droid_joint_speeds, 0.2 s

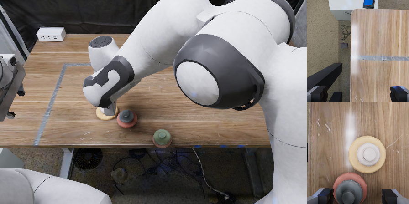R joints 47 33 -1 -110 0 144 0, 440 199 107, 1 0 -100, 100 1 1, 57. L joints -14 -17 51 -151 20 139 -25, 342 487 224, 0 0 -100, 100 0 0, 77. Camera -98 54 781, 62 -1 -79, -2 -100 0

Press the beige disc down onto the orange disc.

[0.02, 0.21, 0.01, 0.27, 0.00, -0.06, 0.03, 0.26, 0.00, 0.00, 0.00, 0.00, 0.00, 0.00, 0.00, 0.00]
